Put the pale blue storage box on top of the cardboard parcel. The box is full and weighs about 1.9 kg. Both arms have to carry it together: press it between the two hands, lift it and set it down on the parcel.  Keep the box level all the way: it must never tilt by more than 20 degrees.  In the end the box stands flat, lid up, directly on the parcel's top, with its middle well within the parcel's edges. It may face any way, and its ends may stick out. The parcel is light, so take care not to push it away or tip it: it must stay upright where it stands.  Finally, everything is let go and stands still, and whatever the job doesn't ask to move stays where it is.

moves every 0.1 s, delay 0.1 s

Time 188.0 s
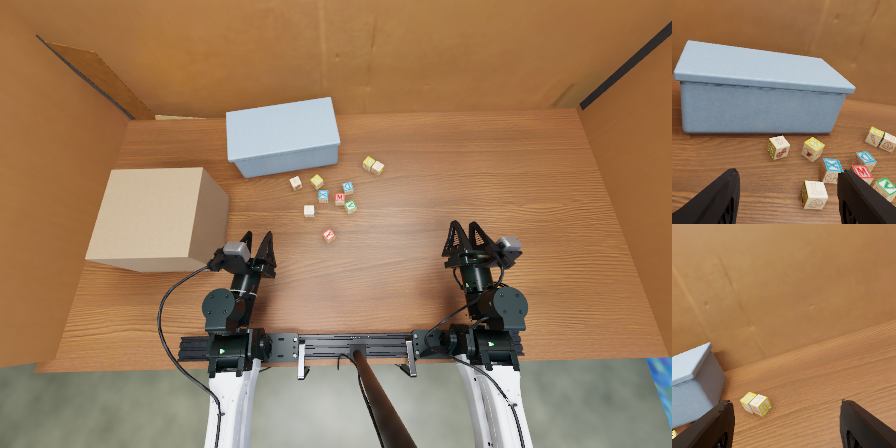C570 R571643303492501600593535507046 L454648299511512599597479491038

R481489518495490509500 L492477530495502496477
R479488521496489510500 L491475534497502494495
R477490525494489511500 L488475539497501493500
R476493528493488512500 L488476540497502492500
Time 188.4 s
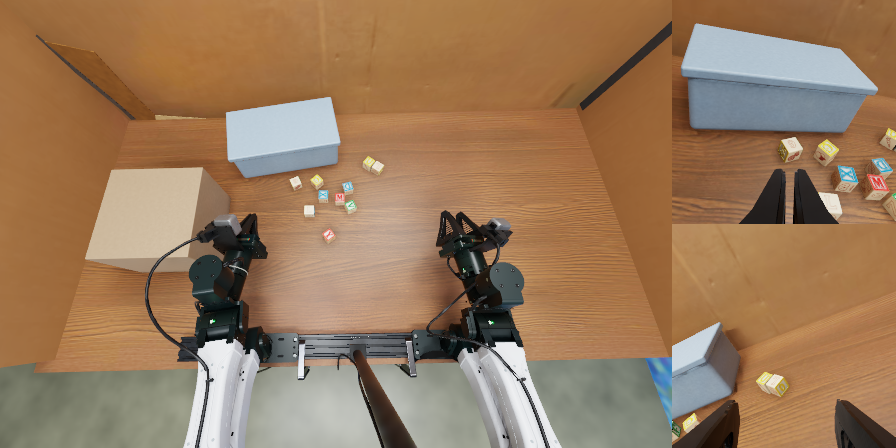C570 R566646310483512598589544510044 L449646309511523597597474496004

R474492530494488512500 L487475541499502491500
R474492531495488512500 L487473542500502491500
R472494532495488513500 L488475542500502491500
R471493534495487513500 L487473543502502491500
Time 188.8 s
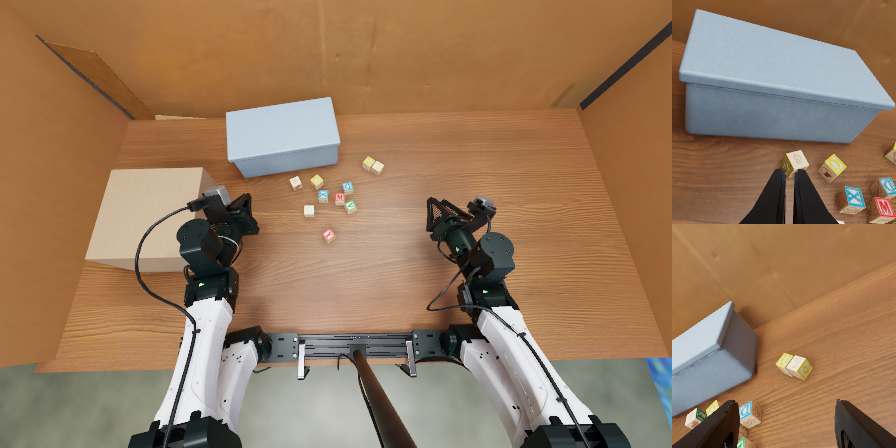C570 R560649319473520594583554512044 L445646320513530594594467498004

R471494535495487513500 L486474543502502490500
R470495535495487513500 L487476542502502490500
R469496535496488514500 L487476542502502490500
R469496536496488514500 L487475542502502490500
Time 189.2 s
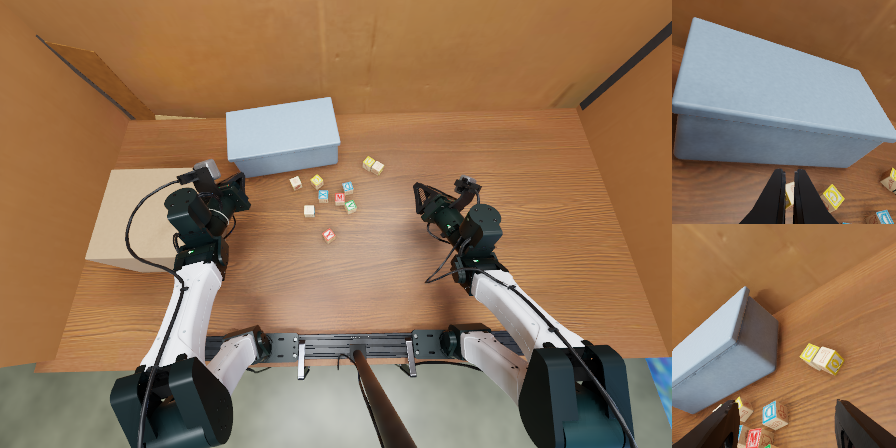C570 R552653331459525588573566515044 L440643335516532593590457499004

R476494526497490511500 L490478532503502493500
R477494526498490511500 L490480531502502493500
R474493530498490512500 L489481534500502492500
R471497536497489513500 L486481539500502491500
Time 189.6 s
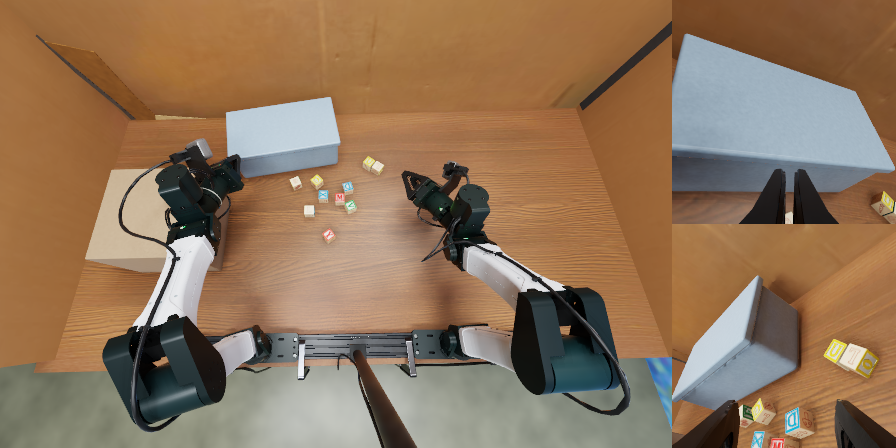C570 R546656341449525582564575517044 L437640345520531593587450498004

R475497527497490510500 L489483531501501493500
R476496527497490511500 L488485530499502493500
R474495531498490512500 L487486534497502493500
R471498536497489513500 L483484540498502492500
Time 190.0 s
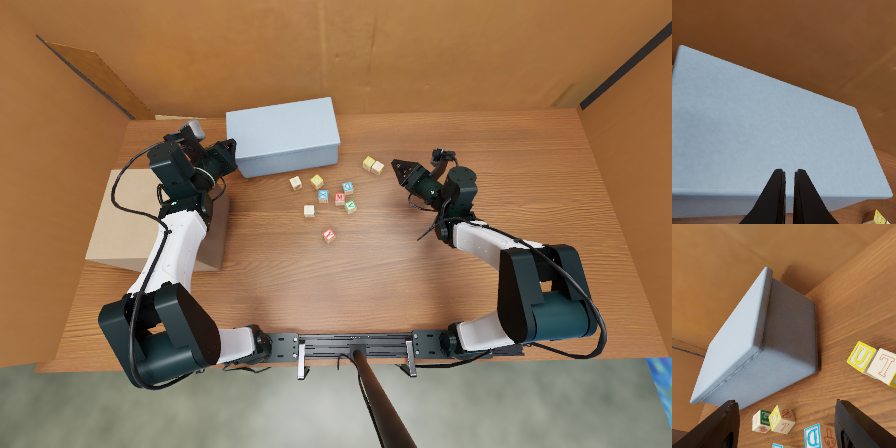C570 R539658351440523577554582517044 L434638355523534591583444500004

R476499526497490510500 L487486531499502494500
R476497526496490511500 L484491529497503494500
R474495530496490512500 L481496531494503495500
R471498536495489513500 L477499536493503495500
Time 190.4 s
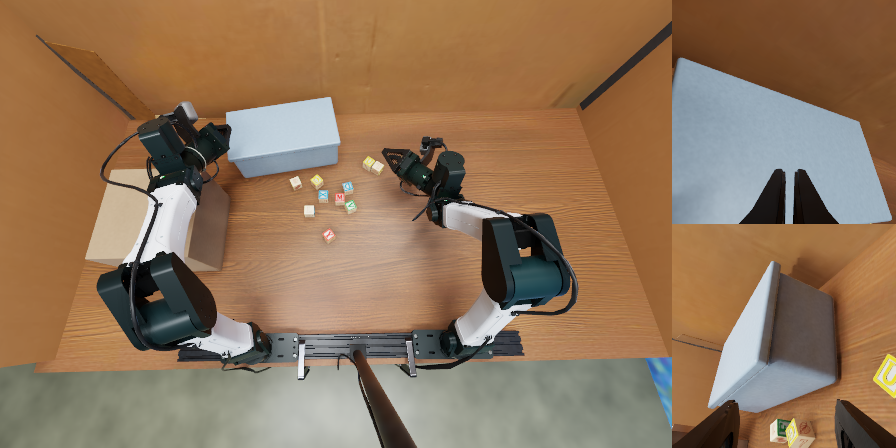C570 R533661361432520570543589517044 L429638365527539588579439503004

R477499524496491510500 L483497526497503496500
R477500523495490511500 L482501521496504498500
R475499528494489512500 L480506518493505498500
R472501534493488513500 L476511521492506498500
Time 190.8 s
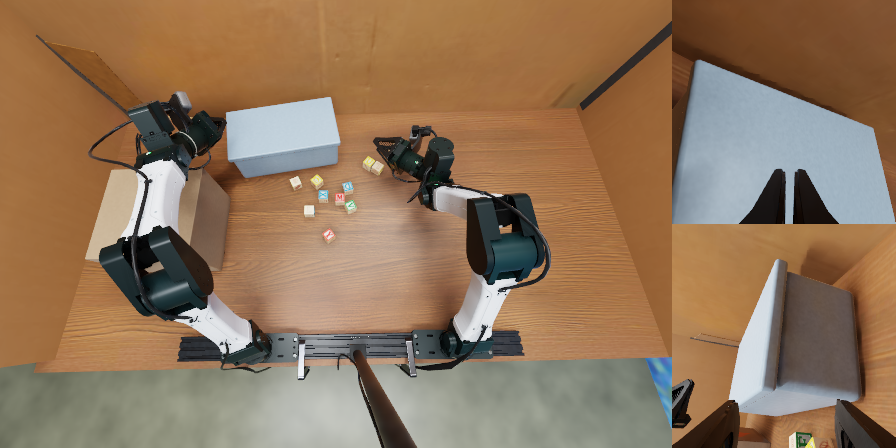C570 R527663371424516564532594514044 L424642373531547582575435509004

R471506532491488513500 L475518516492506499500
R470508531490487513500 L477522511492507499500
R471507528490487512500 L479520508493507499500
R471509527489487512500 L481522507494508499500
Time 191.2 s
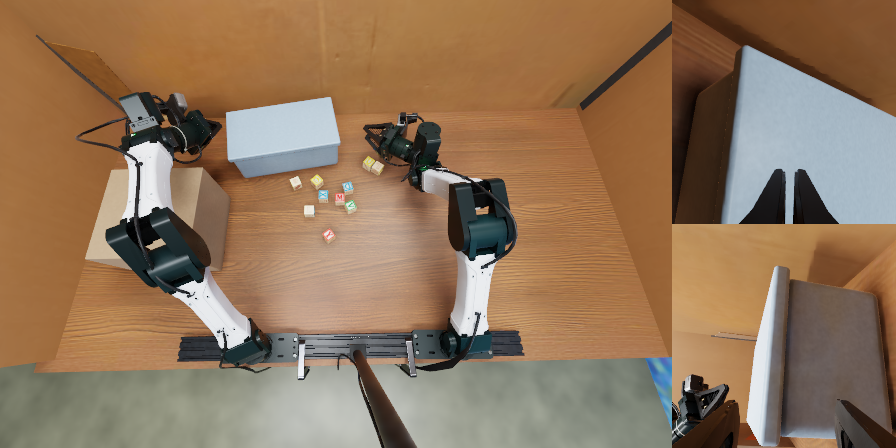C570 R519666383417511554518598509044 L417651376536559572573434518004

R471511525489487511500 L483525505495508499500
R473511522490488510500 L485525503496508499500
R480508512492491507500 L489516503499506499500
R483508507495493506500 L491511505502505500500
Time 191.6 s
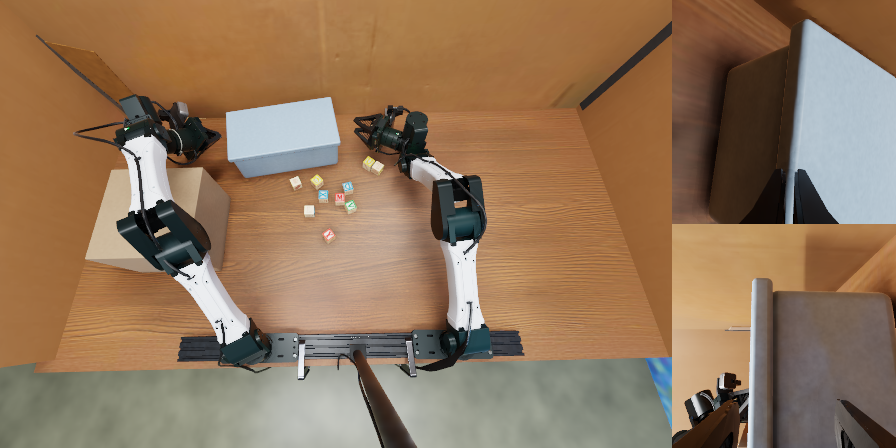C570 R512671393411507545507600499044 L412661375542567562572434522004

R484506506497494504500 L494508506503504500500
R485509507497495503500 L495510506502504499500
R486510505497495503500 L495512505501503498500
R487508504498496502500 L494511504
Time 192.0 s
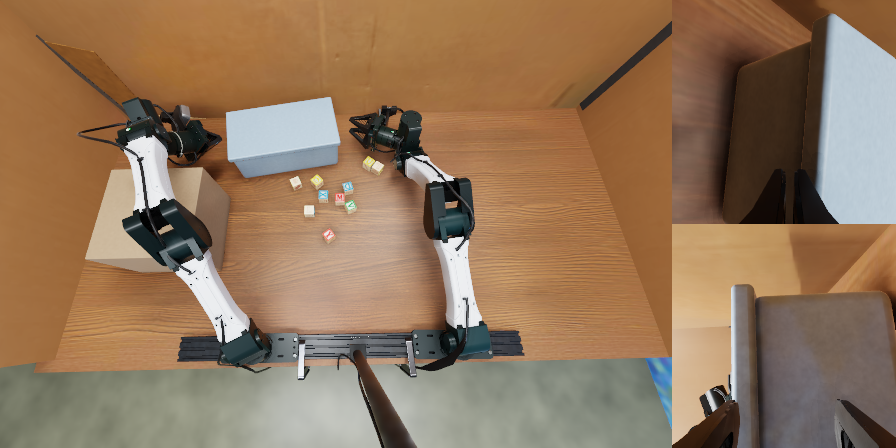C570 R509674395409505541503600495044 L411665376544567560572434521004

R490506502499497502500 L495506503501502499500
R491504501500497501500 L495503504
R491504501 L495504506503502499500
R491505501 L496507506
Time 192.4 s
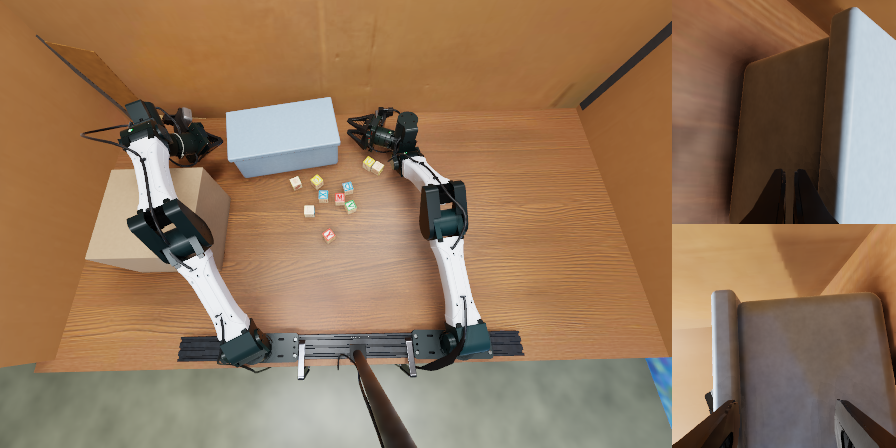C570 R507677397408504539502600493044 L411668377545568558572434521004

R490507501 L497508505
R491506500 L497505505
R493504499 L497503504
R494500499 L497504504
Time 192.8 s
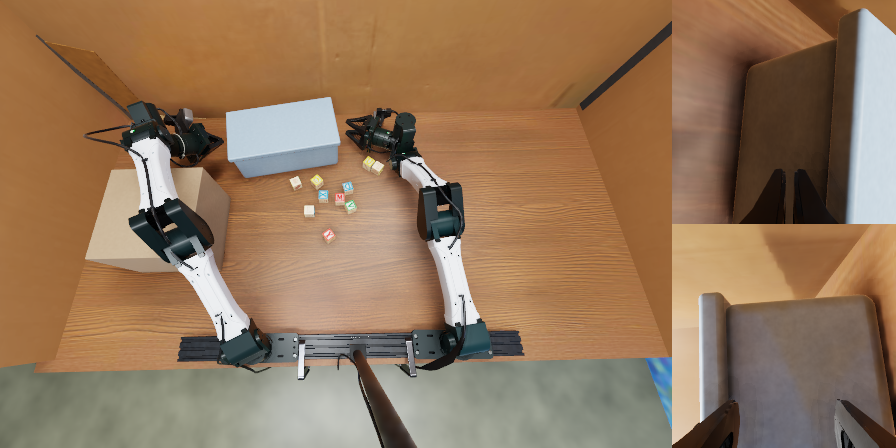C570 R506679397408504539502600493044 L411669377545568558572434520004

R495499500 L497504504
R495499499 L497504504
R495499499 L497501504
R495500499 L497499504
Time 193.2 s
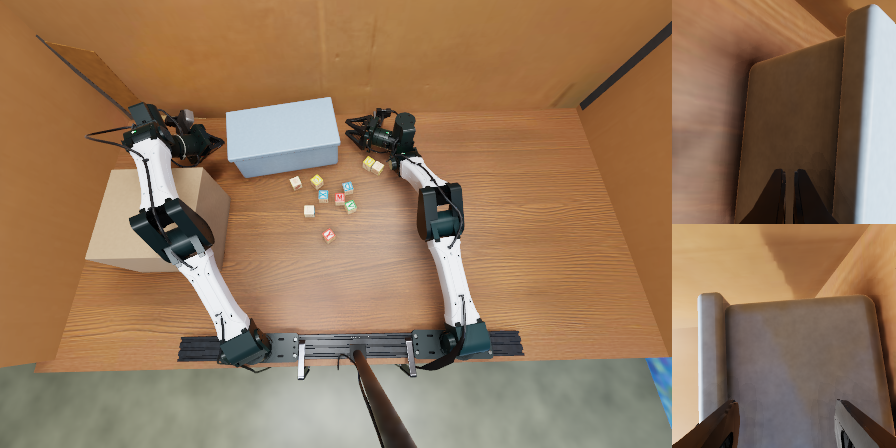C570 R506679397408504538502600493044 L411670377545568558572434521004

R495500499 L497499504
R495500499 L497499504
R495500499 L497499504
R495500499 L497499504
R495501499 L497500503
R496501499 L497500502
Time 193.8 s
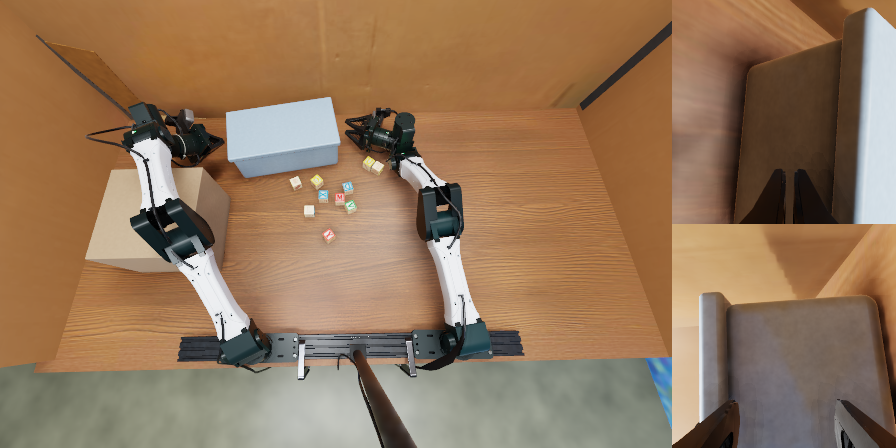C570 R506679397408504538502600493044 L411670378546567558572433520004

R498501499 L497499502
L497499501
L497500501
L498500501
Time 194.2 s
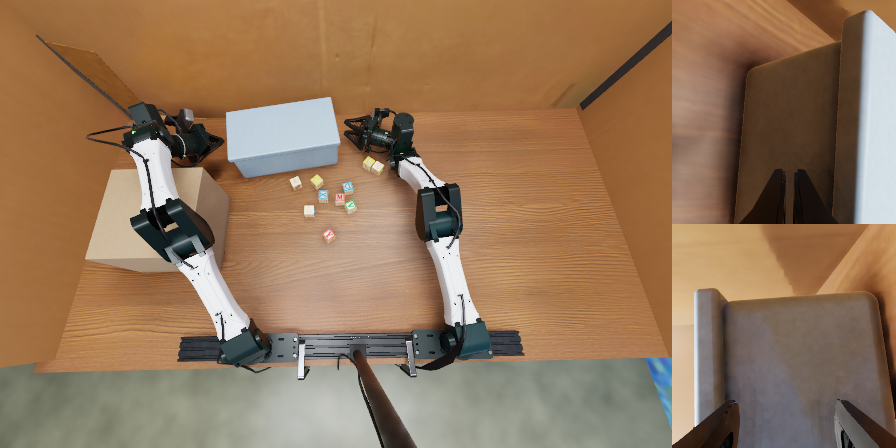C570 R505679397407504537502600494044 L411670378546566559572433519004

L498500501
L498500501
L498500501
L498500501
L498500501
L498500501
L498500501
L498500501
L498500501
R497500501 L499502504
R494501501499501500500 L501504508502500501500
R490501502 L505508512503499501500
R486502502499503500500 L509511514
R484502502499503500500 L513516508498499499500
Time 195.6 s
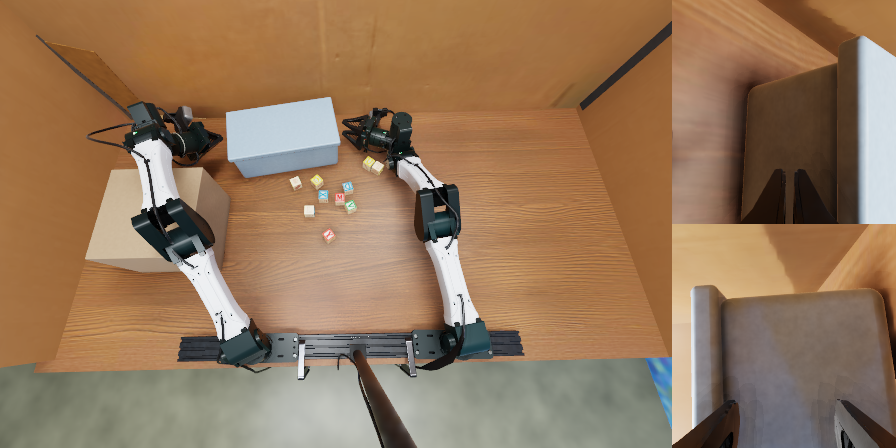C570 R503679397407504536502600493044 L409670381545564562573434516004

R484502503499504500500 L518516508498499499500
R488502504499504500500 L518519505497499499500
R492502504499504500500 L517516501496499498500
R495501503500503500500 L519503501498501498500
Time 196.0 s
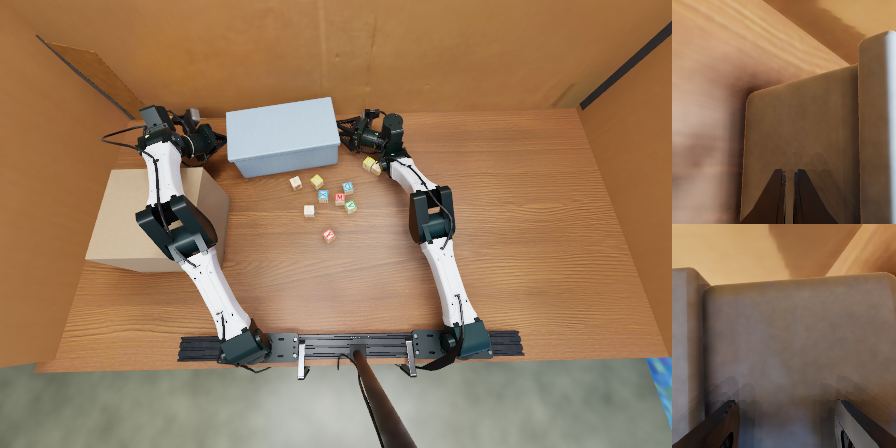C570 R497679396407504536502600493044 L412676383545564563573433515004

R494500500500502500500 L522495501499503497500
R491500497500500500500 L529492502500505496500
R488500495500499500500 L535491502500506494500
R485499492500498500500 L538491502500507493500
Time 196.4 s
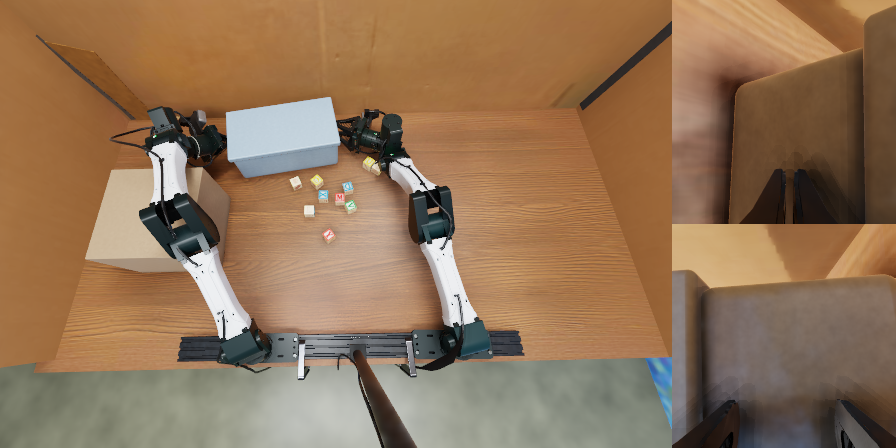C570 R497679396407504537502600493044 L415677384547564561572433515004

R482498490500497500500 L546490503501509492500
R485498491 L548490502501510490500
R488498492 L551490501501511489500
R494498494500499500500 L556489500501513486500
R499497495 L562488499501515483500
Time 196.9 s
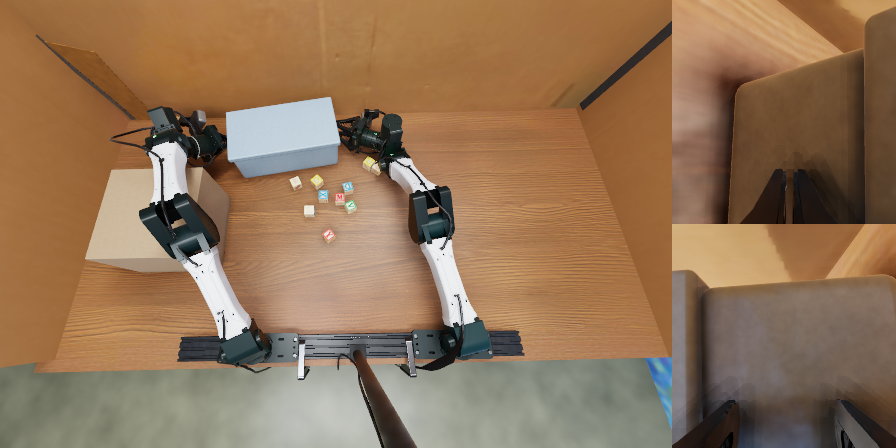C570 R497679396407504537502600493044 L415677384547564561572432515003

R506498497500501499500 L569487498501518479500
R512496498 L575486496501520476500
R509492498 L572486498502519478500
R510483500503501500500 L573485497502519478500
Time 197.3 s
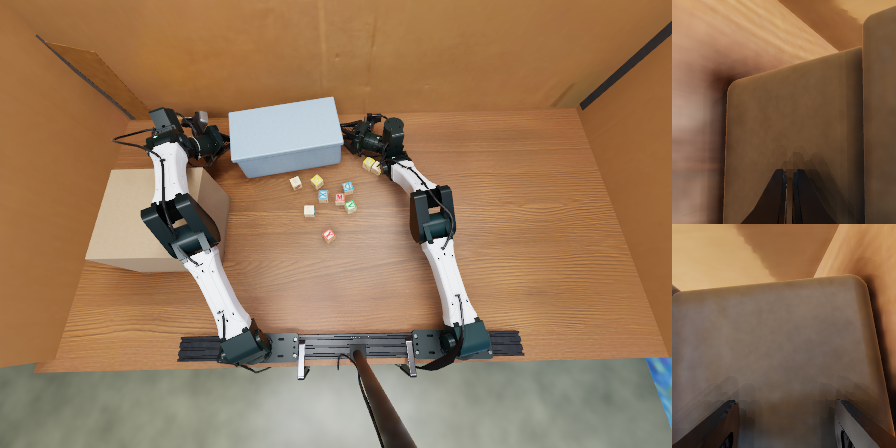C570 R500684396408506539502599490044 L419677383554560560567427512003

R512480500504501500500 L574485497502519478500
R510480499503501500500 L572485496502518478500
R509480499503500500500 L570485496502518479500
R504480499503500500500 L566487496501517482500
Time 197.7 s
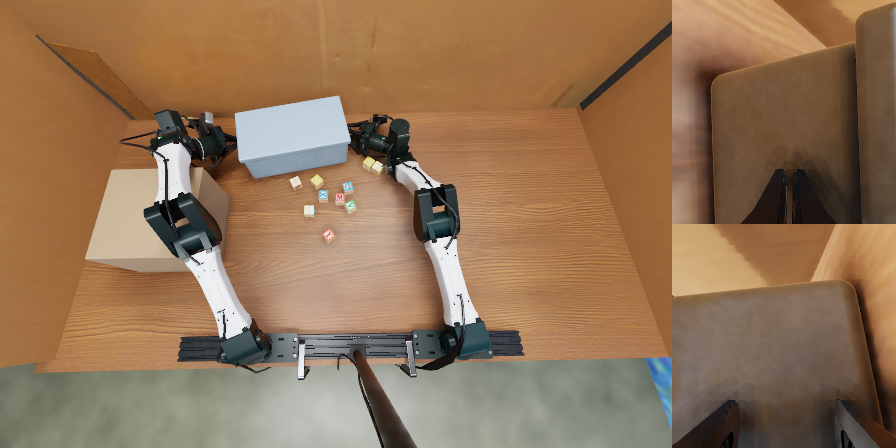C570 R504685398409506542502599490044 L424676383563553557561421508003

R500480497503499500500 L560488496501515484500
R503479499503499500500 L543488497501511488500
R507479501503500500500 L532488496500509491500
R511478503503501500500 L524488496500508492500
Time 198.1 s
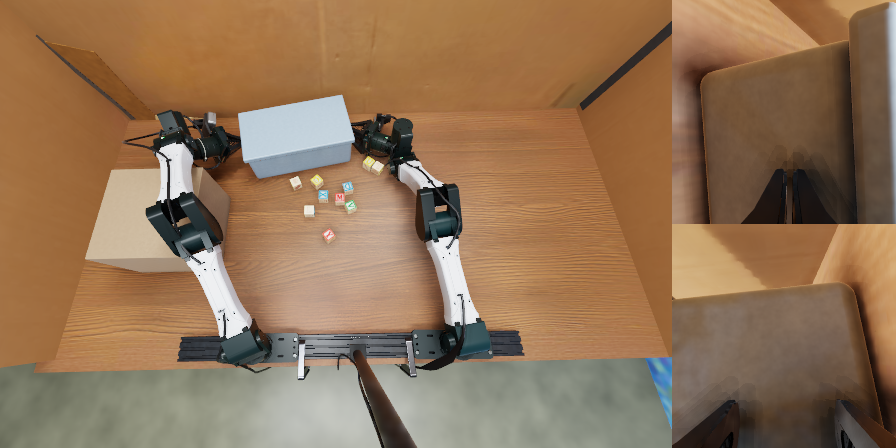C570 R507685398410506543502599490044 L426676382566550555557418506003

R514478505503502500500 L517487498502506493500
R510478504503501500500 L516488500503506494500
R513478505503502500500 L512489499503505495500
R515478506503502500500 L508489499503504496500
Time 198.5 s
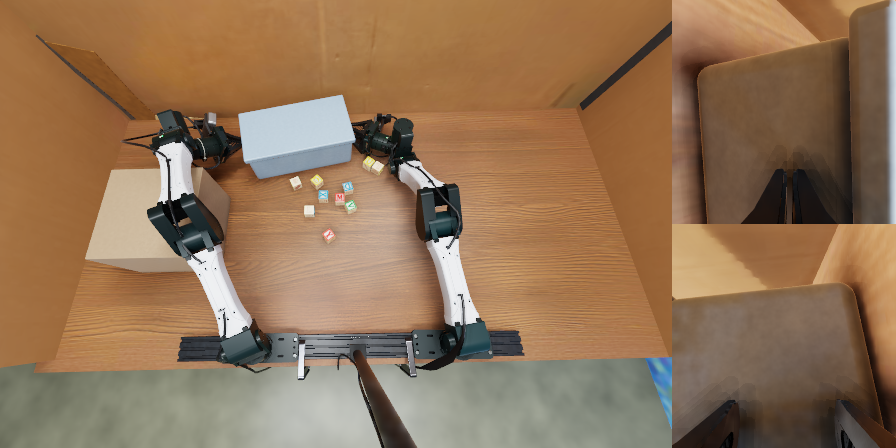C570 R507685398410506543502599490044 L427675381568550553556417507003

R517478507503503500500 L505489499503503496500
R518478508503503500500 L502490499503502497500
R519478509503504500500 L500491500502502498500
R519477509504504500500 L499492500
